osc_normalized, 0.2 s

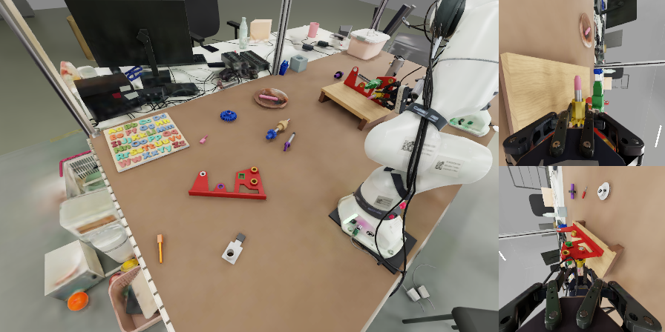R 206 -152 217, 78 43 -45, -47 -9 -88, 60. L 319 -58 149, 91 -9 -41, 41 -5 91, 29. Camera 4 1086 669, 47 -45 -76, -62 -78 7

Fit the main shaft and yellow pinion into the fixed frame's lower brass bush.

[0.000, 0.000, 0.000, 0.000, 0.000, 0.000, -0.36, 0.001, 0.001, -0.009, 0.000, 0.000, 0.000, 1.00]
